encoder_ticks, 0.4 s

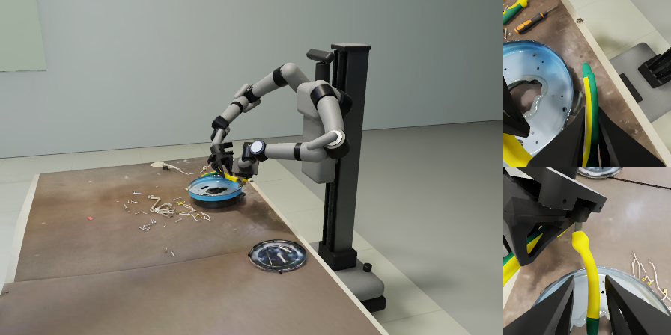R joints -44 50 -59 -107 22 12 -54, 400 -11 143, -12 71 -69, 99 17 0, 33. L joints -29 56 -48 -123 5 7 -71, 319 15 137, -34 -60 -72, -86 51 -3, 13. Camera 923 1697 825, -33 -88 -34, -94 35 0
1543,2617,1376,828,2295,2188,1439,33,1715,2690,1502,647,2108,2124,1243,13

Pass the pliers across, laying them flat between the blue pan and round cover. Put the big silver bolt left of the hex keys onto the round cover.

1503,2714,1414,806,2352,2148,1371,34,1729,2747,1525,662,2128,2058,1229,0
